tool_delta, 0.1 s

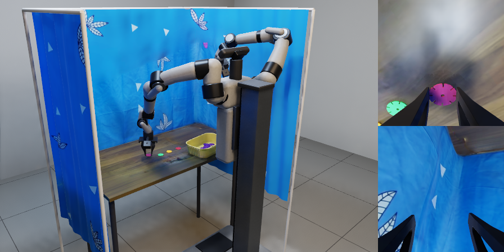R 174 386 2001, 0 78 63, -92 24 -30, 59. L -228 791 1710, -2 100 -2, -100 -3 -5, 30. Camera 824, 0 34 94, 100 0 0

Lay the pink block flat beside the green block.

R500500500500500500501 L498497504502497500494
